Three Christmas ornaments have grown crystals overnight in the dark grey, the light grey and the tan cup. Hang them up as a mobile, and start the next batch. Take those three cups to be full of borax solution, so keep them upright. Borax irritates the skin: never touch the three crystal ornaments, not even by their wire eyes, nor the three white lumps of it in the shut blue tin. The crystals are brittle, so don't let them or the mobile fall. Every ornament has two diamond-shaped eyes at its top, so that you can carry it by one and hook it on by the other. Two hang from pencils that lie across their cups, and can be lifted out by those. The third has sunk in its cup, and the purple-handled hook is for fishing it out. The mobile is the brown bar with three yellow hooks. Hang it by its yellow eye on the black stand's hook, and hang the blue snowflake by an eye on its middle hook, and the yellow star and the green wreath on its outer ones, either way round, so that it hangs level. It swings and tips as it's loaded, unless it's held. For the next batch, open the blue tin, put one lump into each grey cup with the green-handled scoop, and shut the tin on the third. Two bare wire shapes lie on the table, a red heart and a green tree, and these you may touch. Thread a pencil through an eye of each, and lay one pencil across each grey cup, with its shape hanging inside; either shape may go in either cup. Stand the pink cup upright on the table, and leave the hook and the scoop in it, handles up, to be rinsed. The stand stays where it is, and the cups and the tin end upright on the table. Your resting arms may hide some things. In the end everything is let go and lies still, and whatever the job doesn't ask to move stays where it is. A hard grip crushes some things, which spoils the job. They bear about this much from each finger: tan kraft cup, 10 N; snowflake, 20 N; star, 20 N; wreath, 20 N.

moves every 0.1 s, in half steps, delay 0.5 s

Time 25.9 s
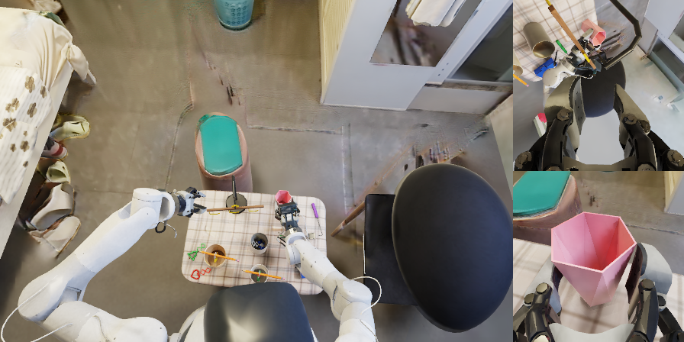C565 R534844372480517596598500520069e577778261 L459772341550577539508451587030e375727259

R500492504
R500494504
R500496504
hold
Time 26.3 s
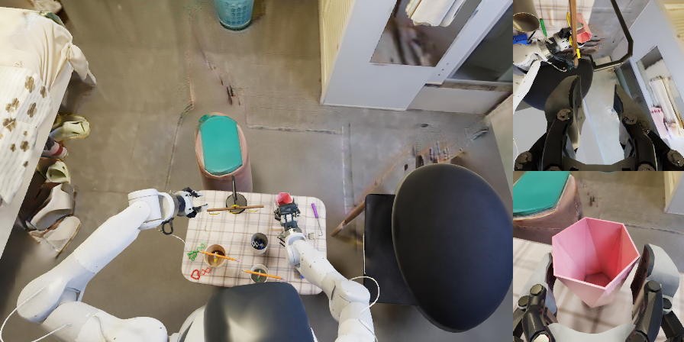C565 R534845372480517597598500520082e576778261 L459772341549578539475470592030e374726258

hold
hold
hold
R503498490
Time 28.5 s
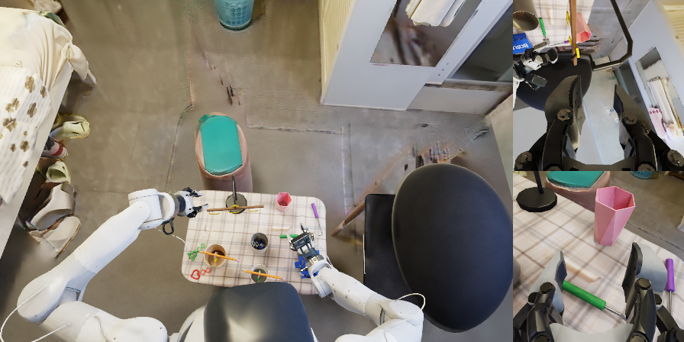C565 R542836337454518587586483549060e610765245 L459772341549578539474470592030e375726258

R513494447499480486492 L498508500496502500500
R506494433500472484493 L496518500492506501500
R509496447499480488495 L496516500494504499500
R499496448499480488492 L494526503490504499500
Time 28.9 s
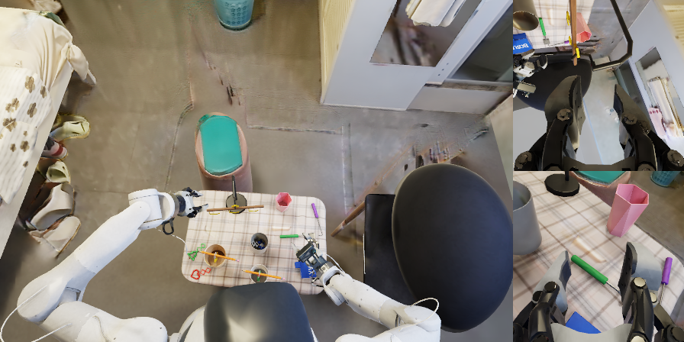C565 R545834325441522578574475563050e618757241 L459772341549578539474470592030e375727258

R488494433499474486493 L490540501484508501500
R493496448499482488500 L492534503486506501500
R483496451499482490492 L492534503486506501500
R470494441499476488493 L492540501484508501500
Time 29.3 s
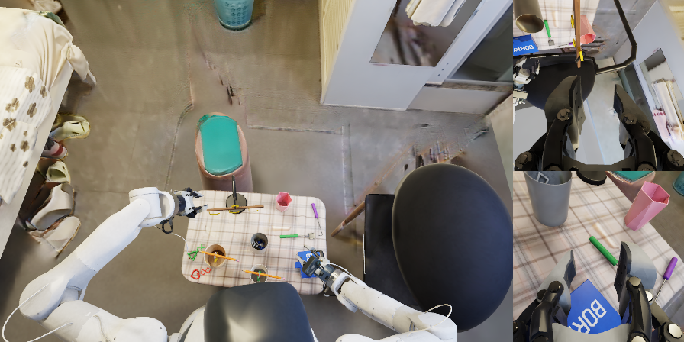C565 R547833313432528567559468574042e623750236 L459774341550579536476472593030e375727260

R473494444497478488495 L490540503484508501500
R474494458499484490500 L492532503486506501500
R475496466499486492500 L492526503488504501500
R477496468497488494500 L494522503492504499500
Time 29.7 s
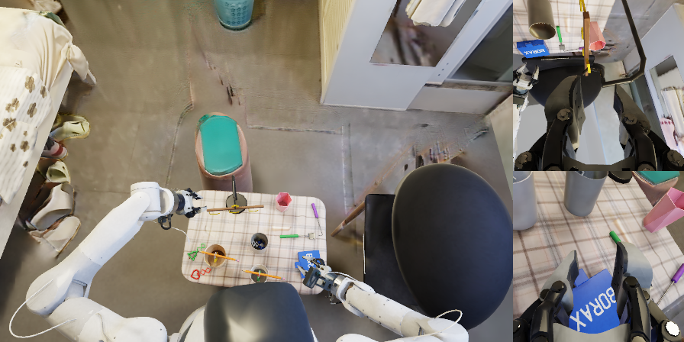C565 R545832302425535556544464582034e626745232 L457781341551582526482481596030e377730262

R482498476500492496500 L496518502494504499500
R486498479500494496500 L496516500494502501500e503488512
R491500485500494496500 L498510500e501484512
R491500487 L494508501496502502500
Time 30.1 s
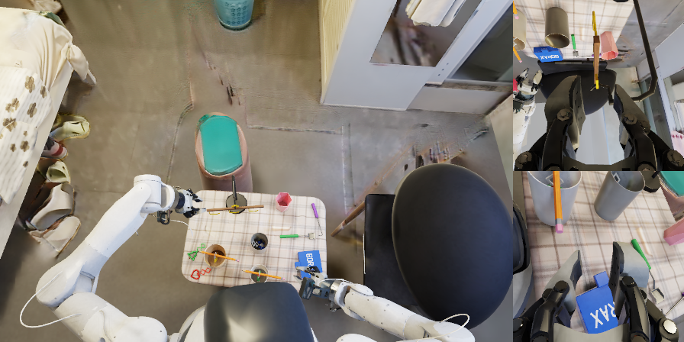C565 R540831292421542544529461588028e627742230 L456788340551585514487491599030e380732266

R491500489500496498500 L494510503494502501500
R491500487500494498500 L496510502
R491500485498496498500 L496510500496502500500
R491500487498496496500 L498510498494502501500
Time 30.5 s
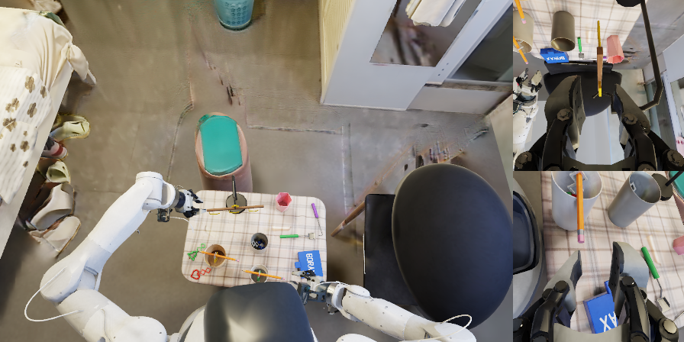C565 R536831288420545539522461589028e627741230 L456791340551585509490495599030e382732269

R495500490 L500506500e501488508
Le498488504
L496500500
L496500500
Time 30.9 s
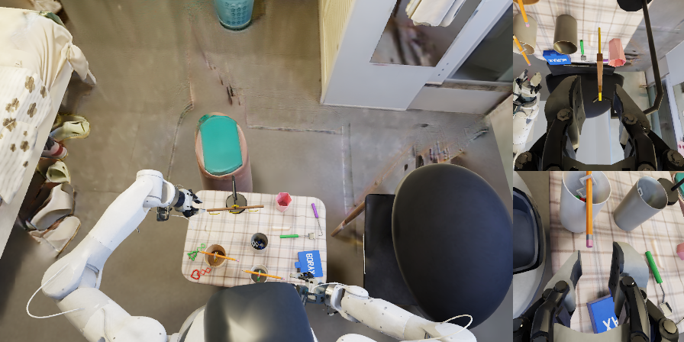C565 R534831286419546537519461590028e628741230 L454793341551586506491498600030e383731270

L496500500
hold
hold
hold
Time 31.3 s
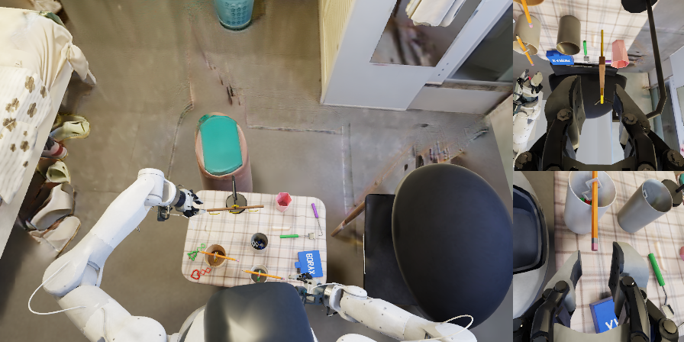C565 R533831285419547535517461591028e628741230 L455794340551586504492500600030e383730271

hold
R488508503 L506512503
R479514508 L513524505
R475516508 L518532502
R479514508 L518530500
R483512508 L516526499
R487508507 L512522499e505496508
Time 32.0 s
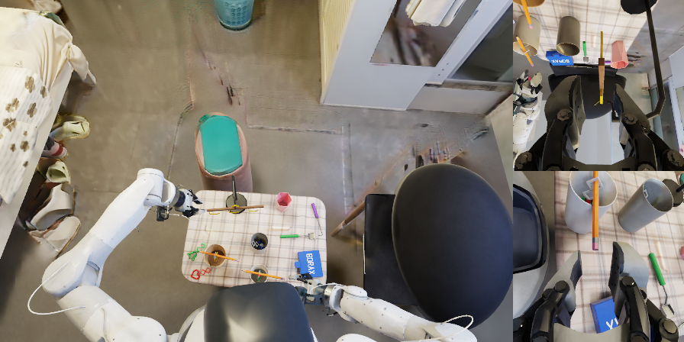C565 R533831285419547535517461591028e627741230 L454794341551586504492500600030e383731271

R489508507 L510518499e503490508
R494504505 L504510500
R494504505 L504508502
R493506507 L508512501
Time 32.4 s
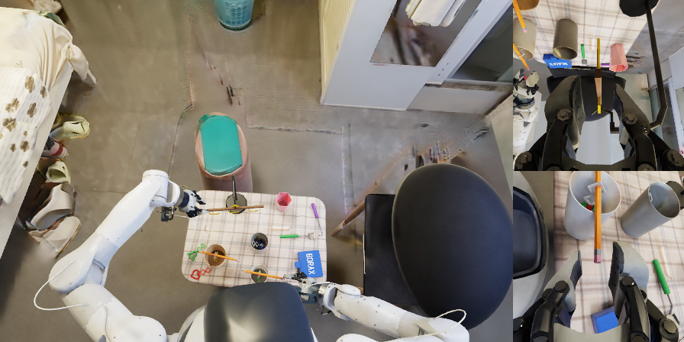C565 R528834286419547535516461591028e626745233 L457799342551586504492500600030e385733273

R489506507 L510514499
R489506507 L510516497e503492506
R494504505502500502472 L506510497500500500470e501490506
R498502504502500502472 L500504500500502502470
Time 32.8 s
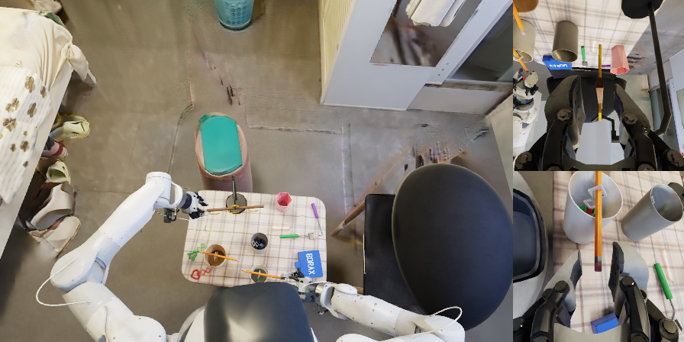C565 R526835286419547535516461591028e625747235 L459802342551586504492500600030e386733274

R500502502500500500485 L498500500502500500483
R500502502500500500494 L500500500502500500493
R500500502500500500494 L502500498500500500493
R500500502500500500494 L502500500500500500493
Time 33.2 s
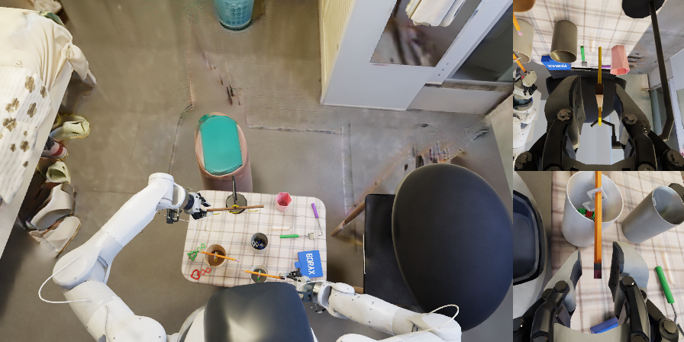C565 R524836287419547535516461591022e624748236 L460805342551586504492500600024e387733275

hold
hold
hold
hold
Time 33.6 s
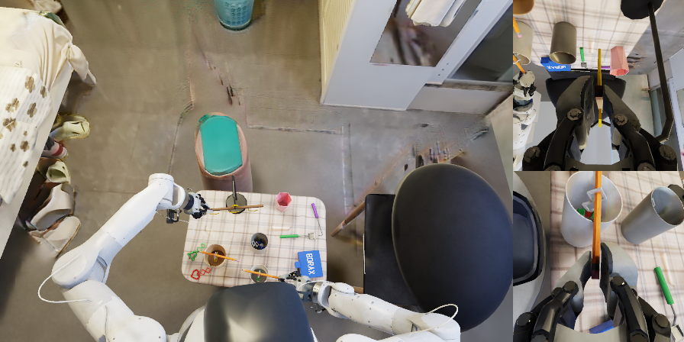C565 R524836288419546535516461591007e624748236 L460805342551586505492499600008e387732275

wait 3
R500488500
R500476500
R498444502
R498422502
R495410507
R493408509502502502494
R479424528502506502494
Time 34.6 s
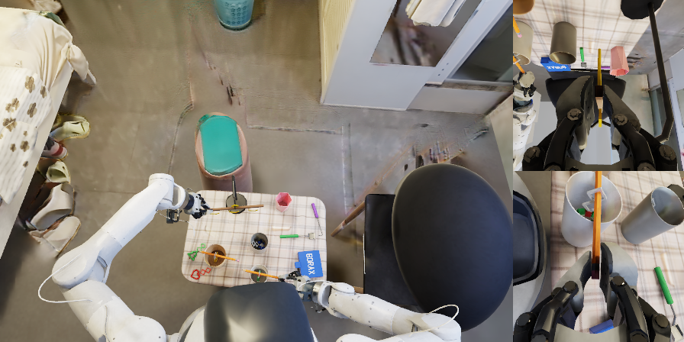C565 R525835288419547535516461591007e624747235 L460805342551586505492499600008e387732275

R466442543502508502494
R457466552502510502494
R453482557502510504494
R458490548502508504494
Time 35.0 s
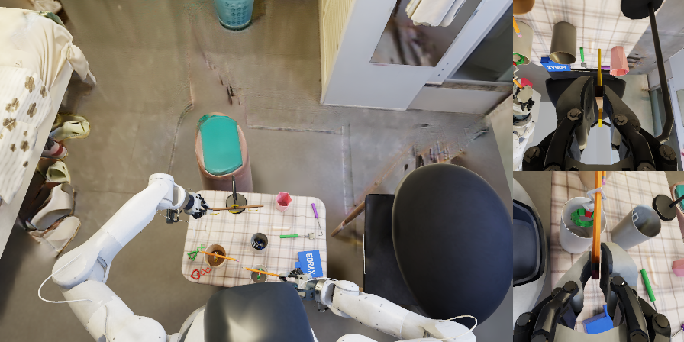C565 R524821288419547535516462591007e627741231 L460805342551586505492499600008e387732275

R463492552502510502494
R459492556500512500494
R461492552502510502494
R461492552502508502494
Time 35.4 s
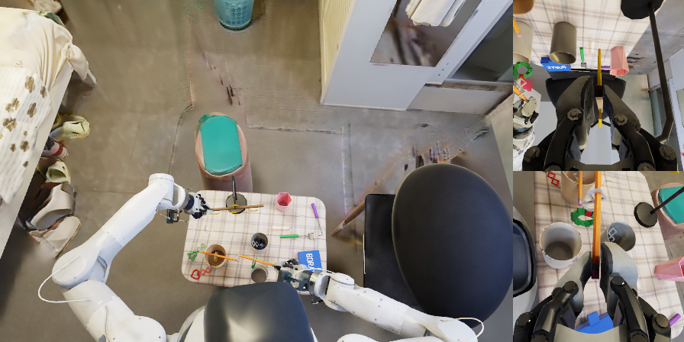C565 R518812297421547540523462589007e627742234 L460805342551586505492499600008e387732275

R459496554500510500494
R461490552502510502494
R468492543502508502494
R475496536502508502494
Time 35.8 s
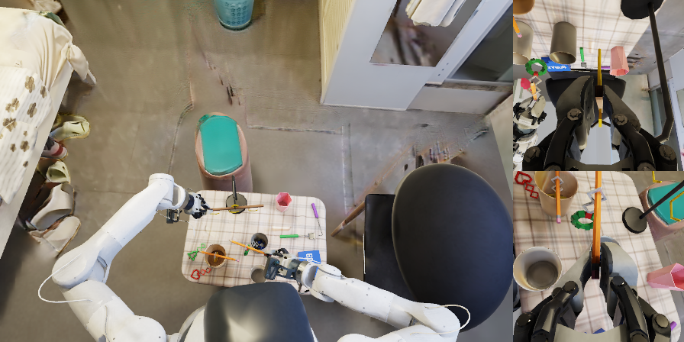C565 R510811307424546546530462587007e622749243 L460805342551586505492499600008e387732275

R479494530502506502494
R484496524500504500494
R488498519
R490496517502504500494
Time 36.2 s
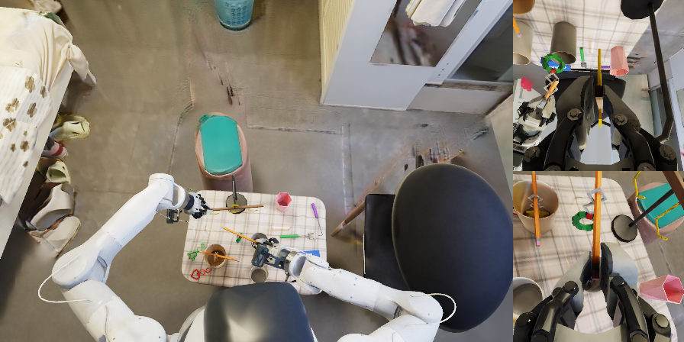C565 R502810317427545551536462585007e616754250 L460805342551586505492499600008e387732275

R491496515
R491496513500502502494
R493498513
R493498513500504500494
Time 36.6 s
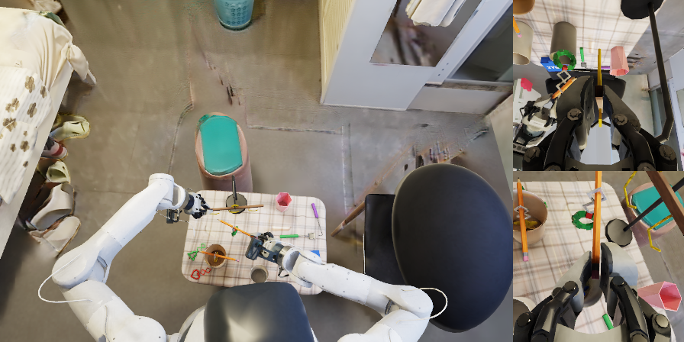C565 R498810322429545554539461584007e612757254 L460805342551586505492499600008e387732275

R493496511
R497496506
R500498504
hold
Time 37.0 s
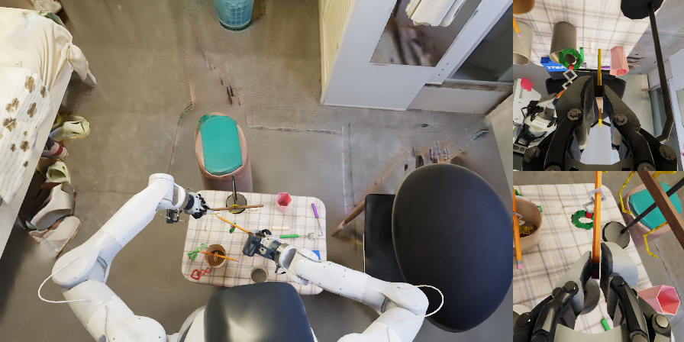C565 R496809325430545555541461583007e610758256 L460805342551586505492499600008e387732275

hold
hold
hold
hold
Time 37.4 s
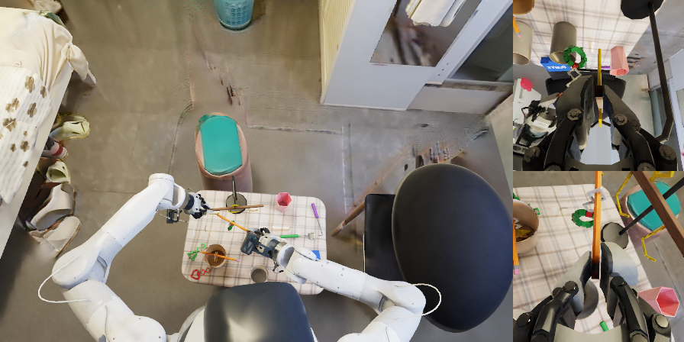C565 R495809326431545556542462582007e608759257 L460805342551586505492499600008e387732275

hold
R496498504
R493500507
R487500515502498502494
R484502522
R481502530502496502494
R477500532
R479500532500496500494
R477500528
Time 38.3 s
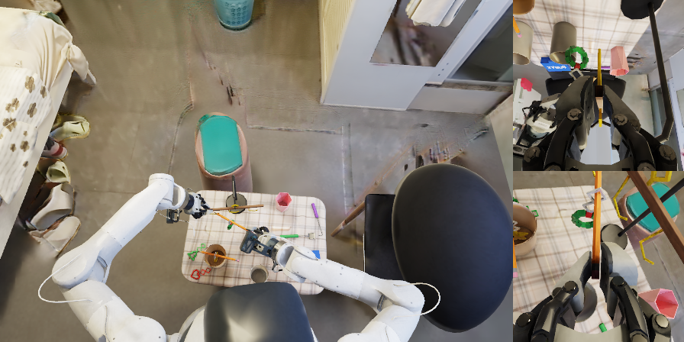C565 R494809328430544556542461582007e607759258 L460805342551586505492499600008e387732275

R480500524502498502494
R479500516
R483504508
R482504504
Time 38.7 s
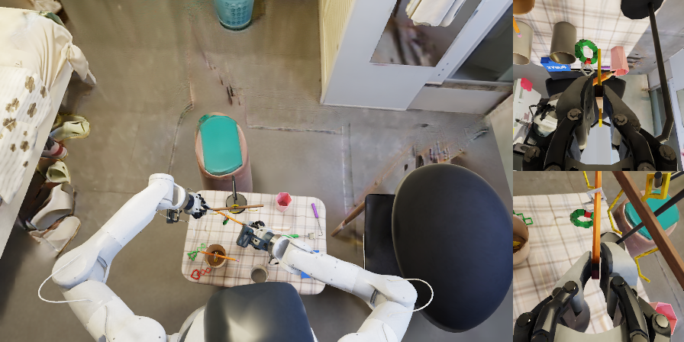C565 R490809333428543555540461583007e603760262 L460805342551586505492499600008e387732275

R486508501
R486512499
R488516497
R489516495
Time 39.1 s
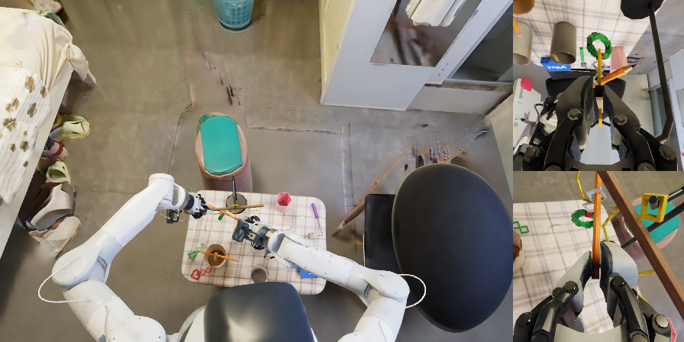C565 R485809337427542554540461583007e599761265 L460805342551586505492499600008e387732275

R494512497
R496514496
R496516498
R498514496
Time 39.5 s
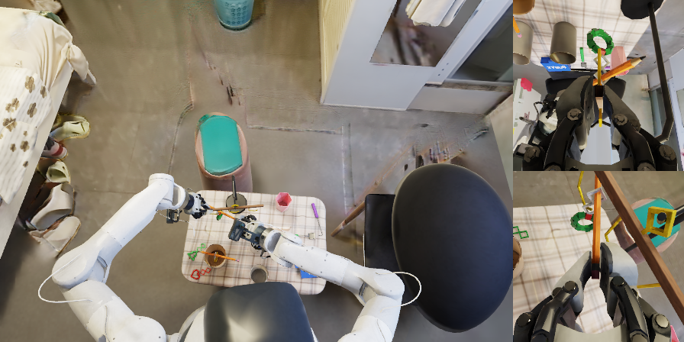C565 R482810338427542554540461583007e596762267 L460805342551586505492499600008e387732275

R498510496
R500508496
R500506498
R500504498
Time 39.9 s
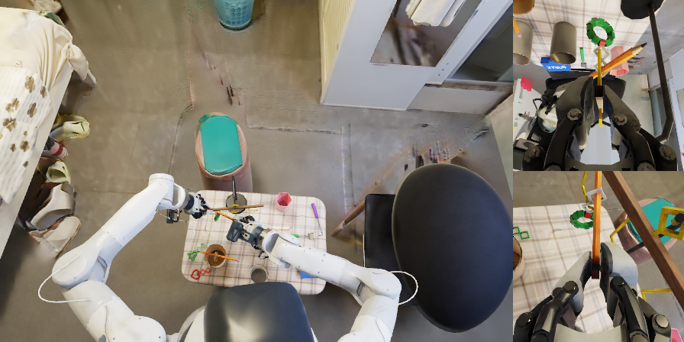C565 R481812338427542554540461583007e595763267 L460805342551586505492499600008e387732275

hold
R500502496
R500502496
hold
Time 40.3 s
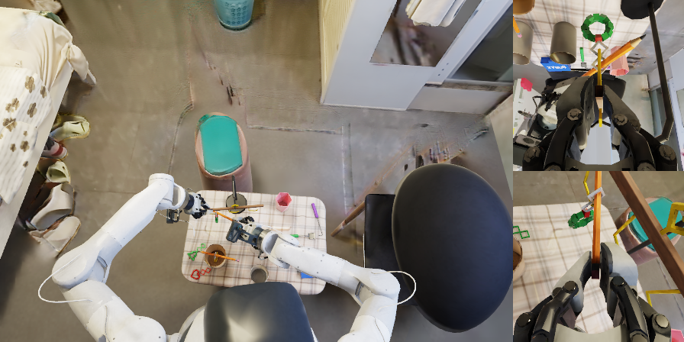C565 R481813338427542554540461583007e594764267 L460805342551586505492499600008e387732275

hold
hold
hold
hold
hold
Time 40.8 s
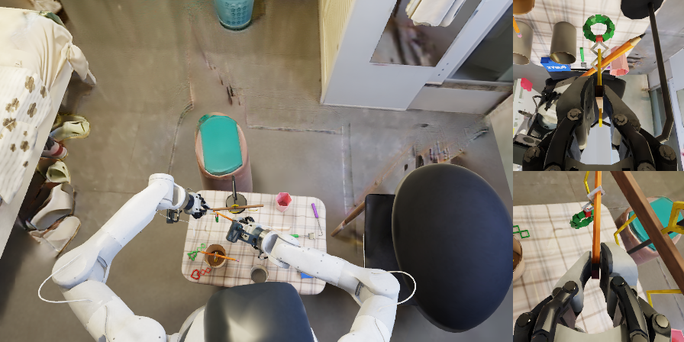C565 R481814338427542554539461583007e594764267 L460805342551586505492499600008e387732275

R504500500
R508500497
R515502493
R523502488
R533502483
R538500480
R544500478
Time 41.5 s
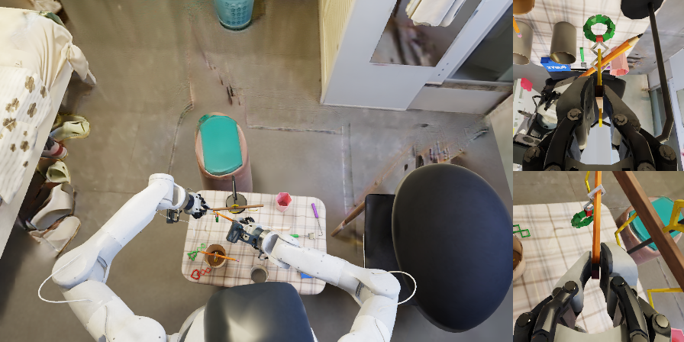C565 R481814338427542554539461583007e595764266 L460805342551586505492499600008e387732275

R548502475
R552504471
R552502471498498500494
R553502461498492498494
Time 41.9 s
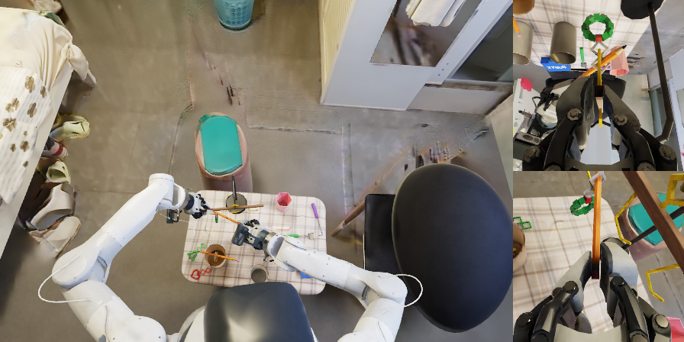C565 R487814335427542554539461583007e599763263 L460805342551586505492499600008e387732275

R552500455498490496494
R535500469500494496494
R529496465500492496494
R531494447497486494494
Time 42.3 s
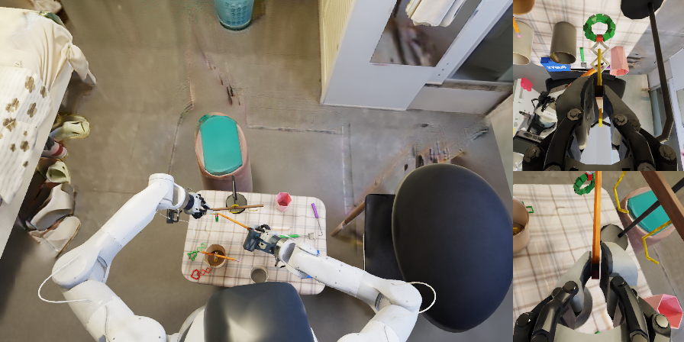C565 R497814330427542554539461583007e608760257 L460805342551586505492499600008e387732275

R535494448497488494494
R530508451497490494494
R529526447497490494494
R520526458498492496494
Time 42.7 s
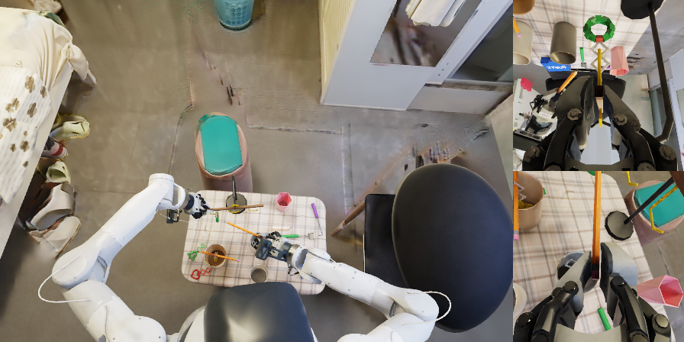C565 R506815322425544550534461586007e615755251 L460805342551586505492499600008e387732275

R516542474
R513558485500496498494
R519574484497498494494
R515574491
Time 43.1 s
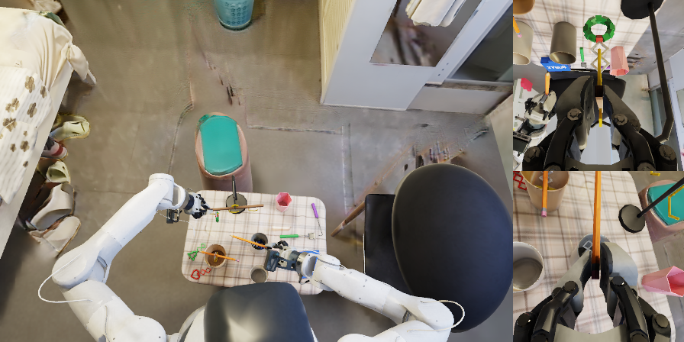C565 R512816312424548542524461589007e620750245 L460805342551586505492499600008e387732275

R512574495
R512576497498498498494
R508552499
R508552501
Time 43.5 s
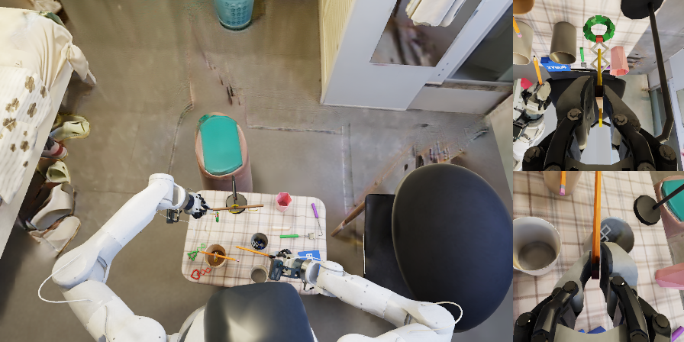C565 R516825306423550539520461590007e621751243 L460805342551586505492499600008e387732275

R506556501500500498494
R508560499
R504542500
R504534500
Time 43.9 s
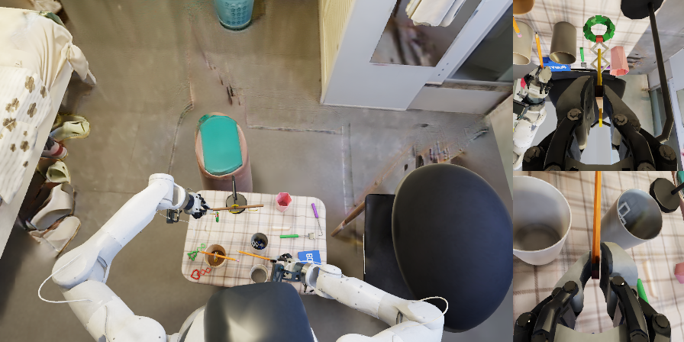C565 R518839305423551538519461590007e617756244 L460805342551586505492499600008e387732275

R502530502
R502526502
R502522500
R502518500
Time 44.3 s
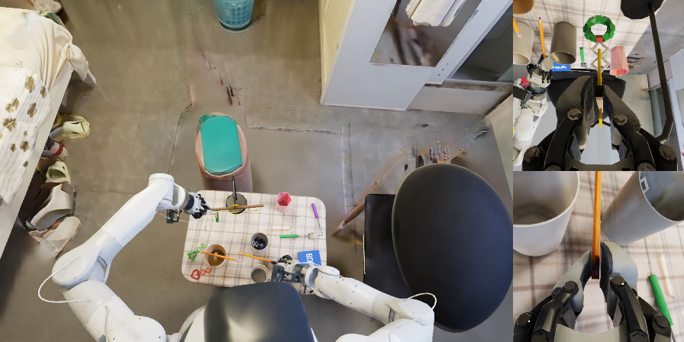C565 R519849305424552538518461590007e614760246 L460805342551586505492499600008e387732275

R500516500
R500510502
R500510502
R500512502
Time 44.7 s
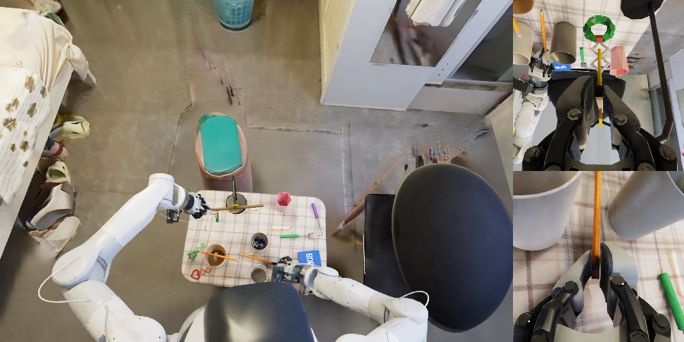C565 R519855305424552538518461590007e611763247 L460805342551586505492499600008e387732275

R500512500
R500506500500500498520
R500502500500500498520
R498500500500500500515
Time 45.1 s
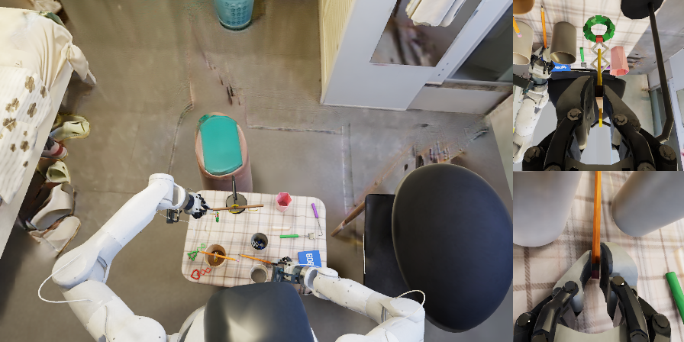C565 R520857305424552538518461590007e610764247 L460805342551586505492499600008e387732275

hold
hold
hold
hold
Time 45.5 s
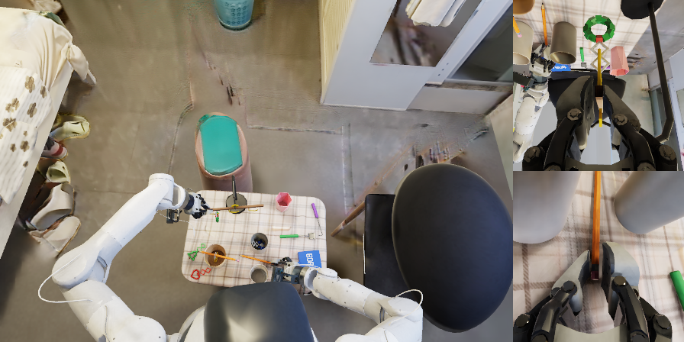C565 R520859305424553538518461590017e609765247 L460805342551586505492499600008e387732275

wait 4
R508494497
R515488493
R529476491498502500500
R535468493496504500500
R535462511494514501500
R529458527492522501500
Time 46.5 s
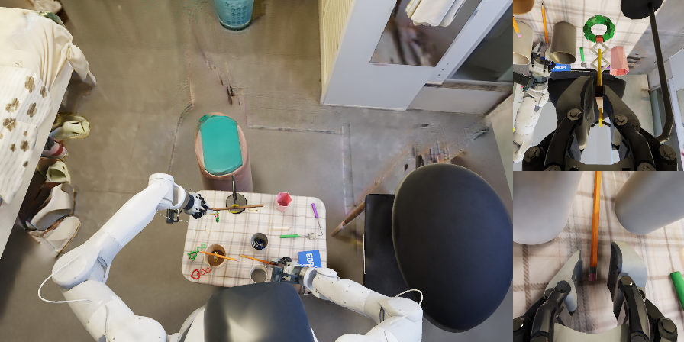C565 R520859305424553538518461590025e610765247 L460805342551586505492499600008e387732275

R522460544488526501505
R521466556486530501505
R520474560488532501500
R522480558486532499500
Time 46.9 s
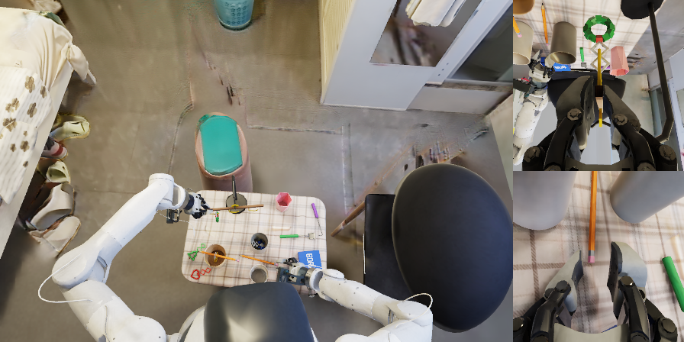C565 R526854304425554539521463591025e614761244 L460805342551586505492499600008e387732275

R523488556484532500500
R522490558486530499500
R527496556486530499500
R531498557486532499500
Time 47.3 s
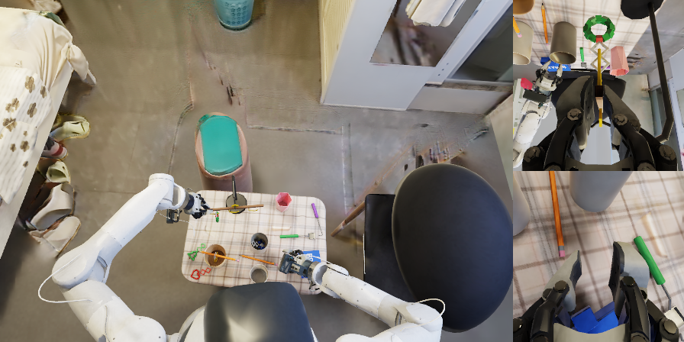C565 R531848313434558548540472587029e617757243 L460805342551586505492499600008e387732275

R538502559484532498500
R538502559484530498500
R544500560484530498505
R548500560484530498505
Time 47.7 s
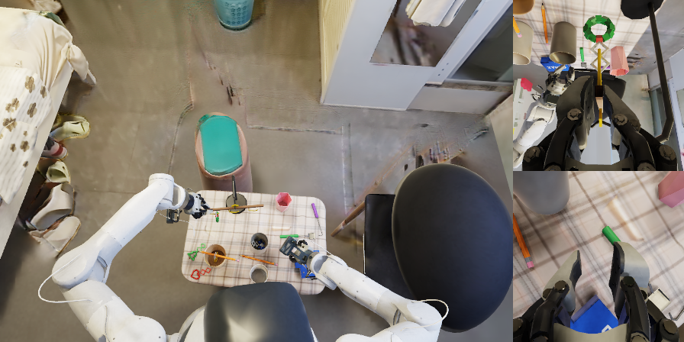C565 R537847324447565555559482578029e616758245 L460805342551586505492499600008e387732275

R530498539492520499500
R532498539492518499500
R542504544486524497500
R538498543492520497500
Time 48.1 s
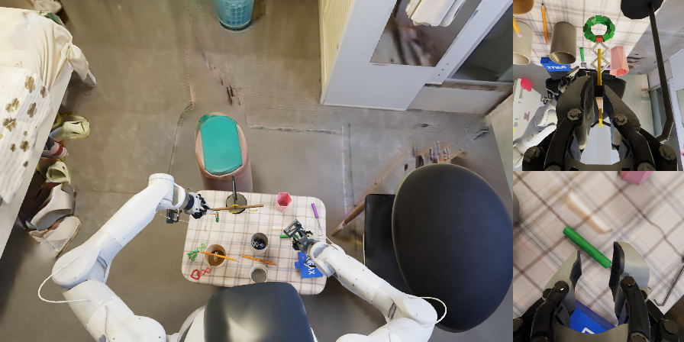C565 R545848335461573557576490564030e614759248 L460805342551586505492499600008e387732275

R536498541492518499500
R544504542488522499500
R544498546490520497500
R536500537492516497500
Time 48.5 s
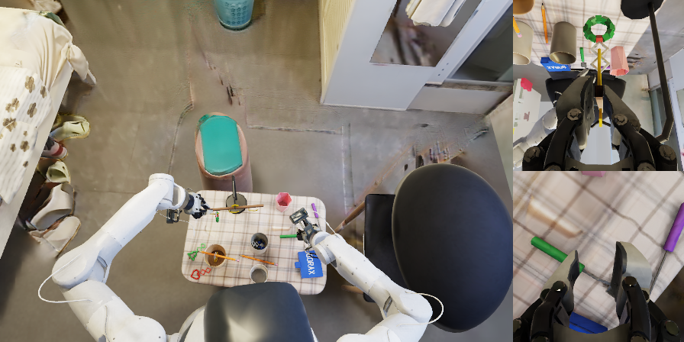C565 R553849343472579555586495551034e611760252 L460805342551586505492499600008e387732275

R529500531494514499500
R527500526494512499500
R522500520496508498500
R518500516496506500500
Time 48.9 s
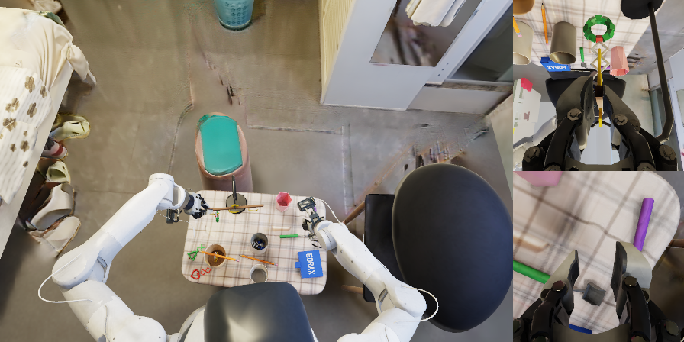C565 R561850351481583552592497539034e608760257 L460805342551586505492499600008e387732275

R511500511496506500500
R511498511
R509498509498504500500
R513500511498506500500
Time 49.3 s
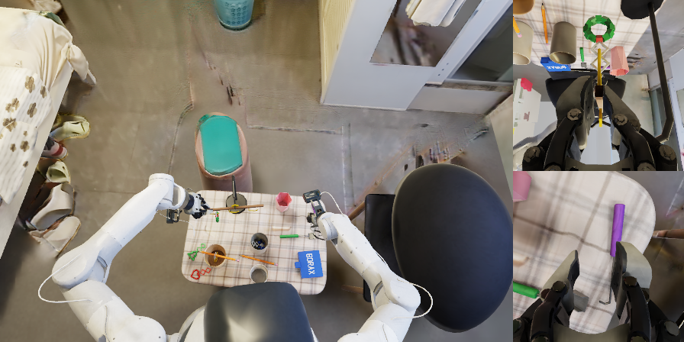C565 R567850357487586549595497530034e604760261 L460805342551586505492499600008e387732275

R509500511498506500500
R509500507
R504498504
hold
